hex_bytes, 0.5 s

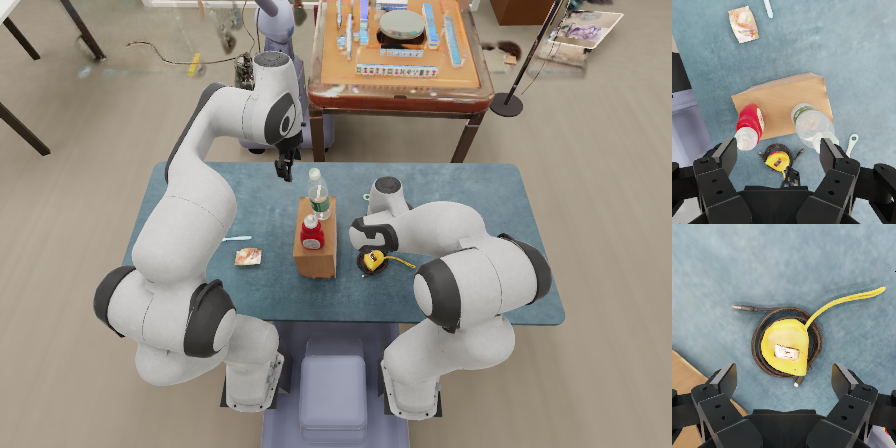R 124 1089 554, 0 100 -1, 70 -1 -71, 80. L -129 760 618, 0 100 0, 26 0 96, 70. Camera 1224, -1 87 50, 100 1 0

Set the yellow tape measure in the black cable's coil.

80180473C8008008000EF8008008008008008002DB
